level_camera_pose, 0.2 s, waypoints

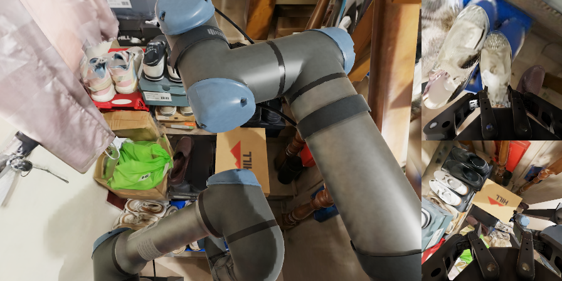R 17 454 339, 19 97 17, 46 6 -89, 69. L 79 1149 131, 1 100 1, 89 -2 45, 38. Camera 1355, -2 87 50, 100 2 0
R504613335519597517546506411069 L520787283501600501589498545038

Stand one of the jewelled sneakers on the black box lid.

R504613335519597518547507412069 L511761278503600503593496537000
